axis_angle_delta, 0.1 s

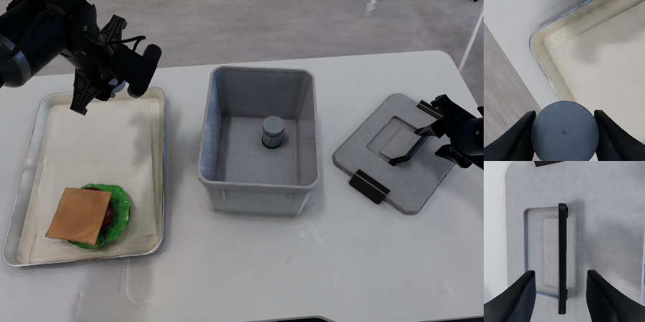R 352 -380 81, 52 12 -84, -65 -58 -49, 36. L 475 155 150, 45 2 -89, -81 44 -39, 40. Camera 10 -15 609, 53 -5 -85, -9 -100 0

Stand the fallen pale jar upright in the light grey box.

right position: 0.0 0.0 0.0; rotation: 0.29 -0.58 -0.76 0.2; gripper: 3.6
left position: -2.7 -6.4 4.5; rotation: -0.97 0.19 0.14 17.0; gripper: 2.7
